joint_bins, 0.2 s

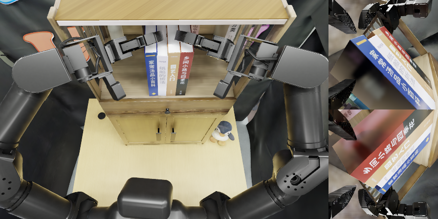R joints 25 -140 -57 -56 -4 -62 9, 522 -101 950, 53 82 -22, -47 50 73, 105. L joints 19 150 53 -73 13 -37 -11, 519 -25 950, 57 -79 -22, 45 52 -73, 105. Camera 61 -46 1408, 43 -1 -90, 0 -100 1

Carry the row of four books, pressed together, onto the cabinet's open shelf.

128 128 128 127 130 128 127 255 128 127 127 126 128 128 127 255
